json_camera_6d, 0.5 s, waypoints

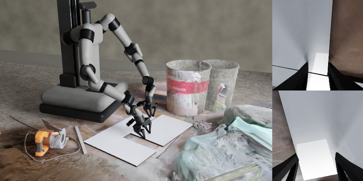R 63 267 1755, 38 89 26, 56 -45 69, 57. L 105 176 2015, 12 99 -4, 66 -5 75, 30. Camera 875, 0 -94 -34
{"right": {"position": [0.063, 0.267, 1.755], "rotation": [-0.732, 0.115, 0.671, 0.564, -0.449, 0.693], "gripper": 0.057}, "left": {"position": [0.105, 0.176, 2.015], "rotation": [-0.744, 0.116, 0.658, 0.657, -0.051, 0.752], "gripper": 0.030}}

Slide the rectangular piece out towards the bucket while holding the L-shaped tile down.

{"right": {"position": [0.094, 0.245, 1.791], "rotation": [-0.731, 0.122, 0.671, 0.539, -0.499, 0.678], "gripper": 0.055}, "left": {"position": [0.103, 0.179, 2.022], "rotation": [-0.744, 0.102, 0.660, 0.657, -0.068, 0.751], "gripper": 0.031}}
